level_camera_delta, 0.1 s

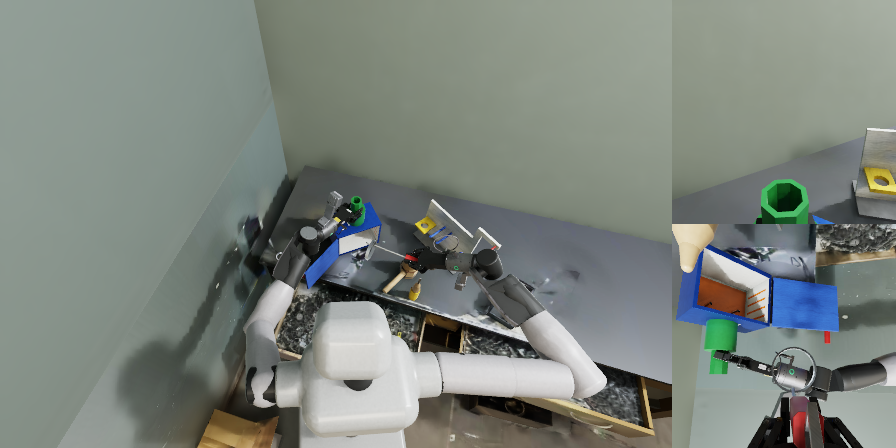R 219 1031 554, -77 51 38, -44 0 -90, 18. L 54 1104 819, 64 26 72, 75 1 -67, 39. Camera 1340, -2 83 56, 100 2 0

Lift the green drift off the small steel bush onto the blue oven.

R500500500500500500482 L500502500499500500525
